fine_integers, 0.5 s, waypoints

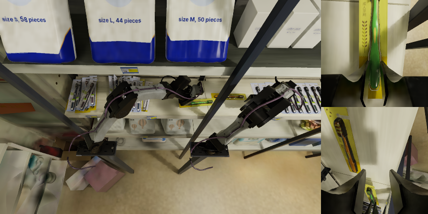R 246 -551 84, 28 0 -96, -96 0 -28, 39. L 273 -214 57, 8 -75 -65, -99 -11 0, 17. Camera -197 -26 898, 46 -1 -89, 1 -100 2
24560,-55058,8410,-20637,20697,-2951,3931,27296,-21381,5672,18136,-16284,8274,1747

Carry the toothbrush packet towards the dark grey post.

24741,-49289,8692,-20712,20802,-2740,4042,26536,-26763,2744,17140,-17154,7675,0
